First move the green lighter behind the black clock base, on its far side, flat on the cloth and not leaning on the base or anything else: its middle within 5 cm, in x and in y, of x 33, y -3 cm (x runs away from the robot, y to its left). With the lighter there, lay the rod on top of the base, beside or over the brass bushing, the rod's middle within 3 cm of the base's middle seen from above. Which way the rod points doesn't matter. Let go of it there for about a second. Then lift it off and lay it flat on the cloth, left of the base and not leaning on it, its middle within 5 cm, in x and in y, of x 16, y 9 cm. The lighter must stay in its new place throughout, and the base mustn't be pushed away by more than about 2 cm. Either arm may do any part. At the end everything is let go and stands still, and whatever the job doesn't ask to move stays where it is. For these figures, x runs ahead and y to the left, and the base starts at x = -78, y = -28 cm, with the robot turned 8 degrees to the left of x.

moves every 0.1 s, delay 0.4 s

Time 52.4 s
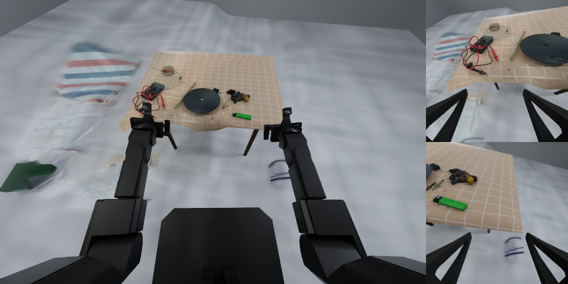C560 R574633350510556582599485498099e579607233 L436627352490551586599516502099e432607234

B521497504
B521497503
B520497503
B520497503
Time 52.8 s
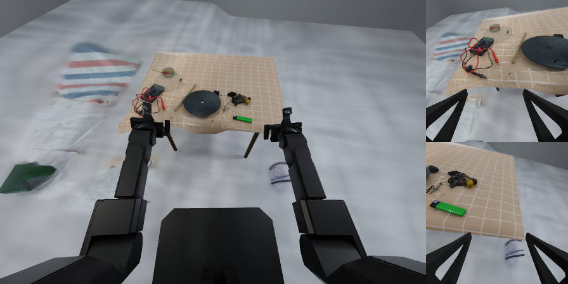C560 R574633350510556582599485498099e579607233 L436627352490551586599516502099e432607234

B520496503
B521496504
B521496504
B521496503
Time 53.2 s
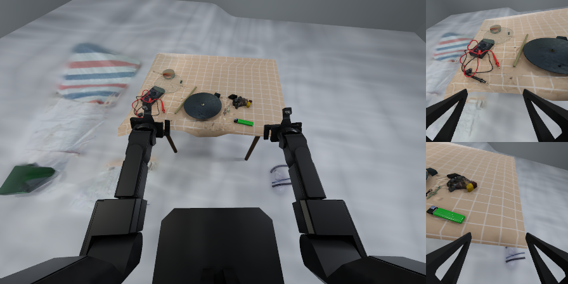C560 R574633350510556582599485498099e579607233 L436627352490551586599516502099e432607234

B521497503
B520497503
B520497503
B520496504
